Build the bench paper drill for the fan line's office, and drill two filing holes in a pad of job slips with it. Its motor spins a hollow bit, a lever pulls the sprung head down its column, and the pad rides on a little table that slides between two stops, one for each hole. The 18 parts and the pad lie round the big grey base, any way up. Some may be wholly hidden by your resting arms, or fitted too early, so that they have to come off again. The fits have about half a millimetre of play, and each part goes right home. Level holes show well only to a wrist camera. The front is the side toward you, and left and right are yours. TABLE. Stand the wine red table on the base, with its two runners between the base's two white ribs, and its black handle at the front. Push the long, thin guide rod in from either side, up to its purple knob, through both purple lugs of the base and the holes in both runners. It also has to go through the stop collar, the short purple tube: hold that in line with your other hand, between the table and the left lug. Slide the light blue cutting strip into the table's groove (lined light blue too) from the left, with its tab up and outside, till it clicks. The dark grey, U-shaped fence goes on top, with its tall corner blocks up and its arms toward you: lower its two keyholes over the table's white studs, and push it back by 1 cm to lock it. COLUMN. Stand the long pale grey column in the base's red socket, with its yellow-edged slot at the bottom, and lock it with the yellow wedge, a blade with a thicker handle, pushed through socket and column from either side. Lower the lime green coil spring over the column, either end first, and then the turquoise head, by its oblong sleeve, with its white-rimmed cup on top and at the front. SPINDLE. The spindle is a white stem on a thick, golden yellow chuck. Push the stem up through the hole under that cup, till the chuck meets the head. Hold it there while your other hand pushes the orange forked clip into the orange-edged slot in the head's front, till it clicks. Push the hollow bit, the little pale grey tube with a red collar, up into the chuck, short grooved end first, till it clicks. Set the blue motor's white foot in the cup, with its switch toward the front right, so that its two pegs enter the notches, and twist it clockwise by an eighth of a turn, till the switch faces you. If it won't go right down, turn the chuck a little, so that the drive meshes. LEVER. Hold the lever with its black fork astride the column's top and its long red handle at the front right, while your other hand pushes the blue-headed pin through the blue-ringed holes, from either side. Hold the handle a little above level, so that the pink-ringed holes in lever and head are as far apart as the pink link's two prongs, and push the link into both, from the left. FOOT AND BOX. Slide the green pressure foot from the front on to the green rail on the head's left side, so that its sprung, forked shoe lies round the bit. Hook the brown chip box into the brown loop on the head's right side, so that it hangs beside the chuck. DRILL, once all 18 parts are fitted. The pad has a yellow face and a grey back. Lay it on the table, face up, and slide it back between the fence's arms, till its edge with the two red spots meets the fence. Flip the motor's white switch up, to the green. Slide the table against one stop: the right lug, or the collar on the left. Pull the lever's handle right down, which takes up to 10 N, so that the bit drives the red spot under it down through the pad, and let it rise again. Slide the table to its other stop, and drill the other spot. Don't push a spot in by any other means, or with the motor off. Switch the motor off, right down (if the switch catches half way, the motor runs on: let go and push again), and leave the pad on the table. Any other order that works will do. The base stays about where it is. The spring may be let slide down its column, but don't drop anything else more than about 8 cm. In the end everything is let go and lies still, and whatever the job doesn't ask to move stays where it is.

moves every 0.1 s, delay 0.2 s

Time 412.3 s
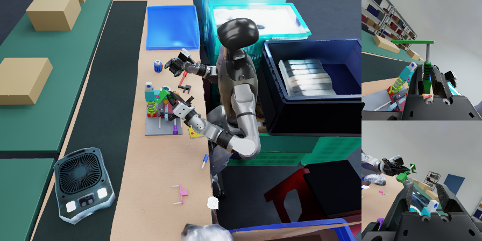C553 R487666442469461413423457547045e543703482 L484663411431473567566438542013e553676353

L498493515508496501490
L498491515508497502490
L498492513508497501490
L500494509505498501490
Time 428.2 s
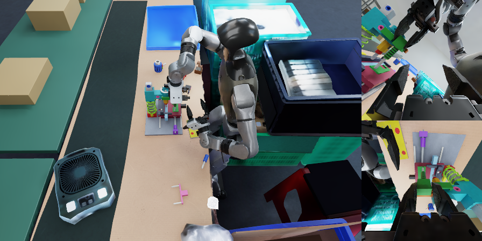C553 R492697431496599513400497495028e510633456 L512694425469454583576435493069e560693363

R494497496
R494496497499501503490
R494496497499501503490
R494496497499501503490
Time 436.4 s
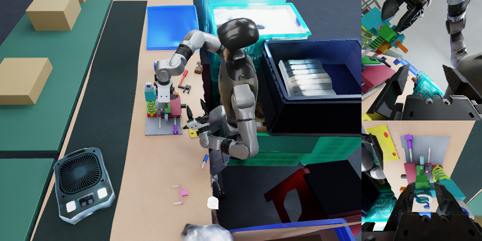C553 R481690428497599513400497497038e511634451 L512694425469454583576435493069e560693363

R501498499
hold
hold
hold
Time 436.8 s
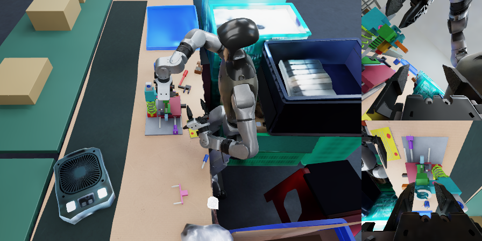C553 R481689428497599513400497498038e512633450 L512694425469454583576435493069e560693363

hold
hold
hold
hold
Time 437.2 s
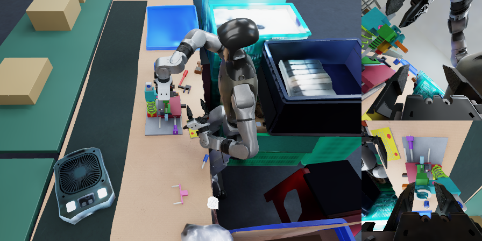C553 R481688428497599513400497497038e512633450 L512694425469454583576435493069e560693363

R501497499500499498500 L503504496499500499500
R501494498499498497500 L506507492498500498500
R501493498498498497500 L508510488497500498500
R502492498498498498500 L507510487497500499500
R502492498498498498500 L506510487497499499500
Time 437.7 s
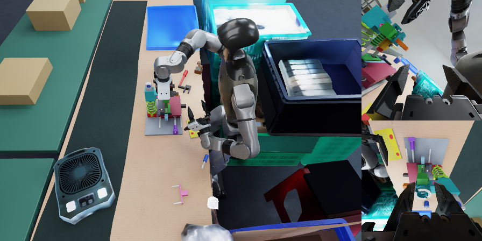C553 R482687427500599512400500495038e513632450 L514696423468456584574433493069e561692362

R501491498497499497500 L506510487497499498500
R501492498497499497500 L507510487497499498500
R500494499 L504507491
R502497498498499498500 L504507491498500499500
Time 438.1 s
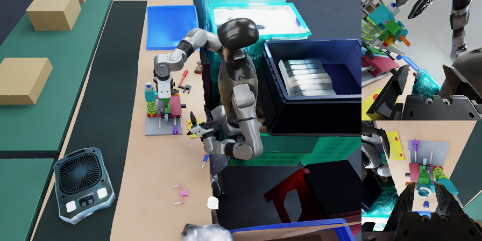C553 R483684426503599510400503493038e513632450 L517699419468460586573432496069e563690361

R503499497497499497500 L506509490497500498500
R504500496495498496500 L508511487496499497500
R505501495494498495500 L508511487496499497500
R507502494494498494500e501498501 L507511487496499498500
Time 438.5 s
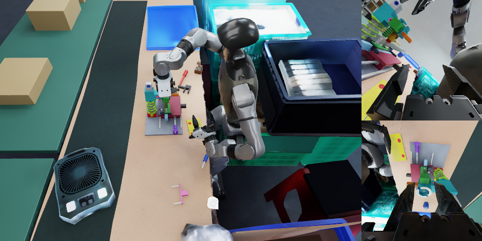C553 R483683426504600508401505491038e513631450 L519702417467463587572430498069e564689360

R508503494495497494500e502498499 L507511488496500498500
R508503495495498494500 L508511488496500498500
R506503495496499495500 L507510489496499498500
R509504493494498494500 L504506492497499498500
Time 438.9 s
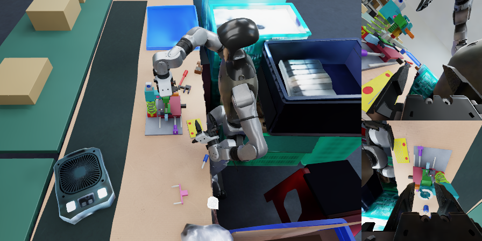C553 R485683424509600503401510487038e513631451 L522706413467468589570429500069e566687359

R511507491492498492500 L501503496
R515510489489497491500 L500502497
R515509489489498491500 L500501498
R516509489489498491500 L500501498
